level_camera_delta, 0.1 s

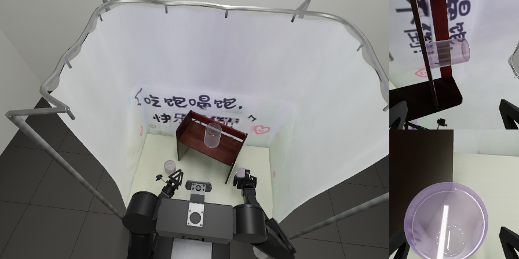R 339 1306 548, 4 57 82, 100 -2 -4, 92. L -56 1166 510, 54 -26 80, -7 -96 -26, 99. Camera 1461, 2 82 57, 100 -2 0

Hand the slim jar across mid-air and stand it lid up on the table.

R497513512499500502499 L500500500500500500501
